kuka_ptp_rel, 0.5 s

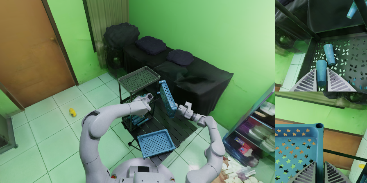R joints 17 -55 -70 -47 127 -61 46, 692 -175 230, 49 87 6, 20 -4 -98, 13. L joints -102 12 136 -105 -144 32 38, 655 57 301, 79 6 -61, -40 -71 -59, 17. Camera -125 59 1187, 70 2 -72, 5 -100 2

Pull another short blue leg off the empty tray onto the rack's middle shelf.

R: GRIP(0.0)
L: PTP_REL {A1 1.44, A2 -0.48, A3 0.44, A4 1.10, A5 0.90, A6 -0.57, A7 -0.27}
L: GRIP(5.9)
